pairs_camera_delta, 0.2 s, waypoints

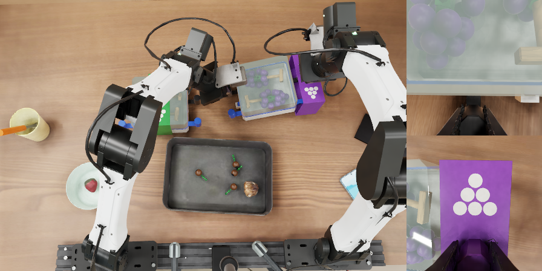R 270 -158 870, -4 1 100, 99 -11 4, 22. L 67 -122 954, 61 16 77, 14 94 -31, 18. Camera 902, -1 -30 -95

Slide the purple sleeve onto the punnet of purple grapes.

R: position x=-29 y=-2 z=-1 rotation rx=+1.5 ry=+1.4 rz=-0.5 grip=-11 | L: position x=-13 y=+20 z=+18 rotation rx=-3.1 ry=-4.6 rz=+0.4 grip=-14
